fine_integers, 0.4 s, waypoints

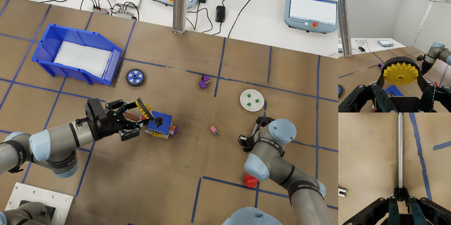R 472 -423 15, -3 1 -100, -27 -96 0, 19. L 454 11 284, 59 -74 -32, -69 -67 27, 78. Camera 256 -122 972, 30 7 -95, 22 -98 0
47208,-42344,1478,-31063,4252,415,1860,45410,1068,28357,20280,-6368,12685,7780

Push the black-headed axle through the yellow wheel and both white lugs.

47191,-42306,3067,-31069,4245,368,27,45408,1078,28345,20268,-6370,12706,5257
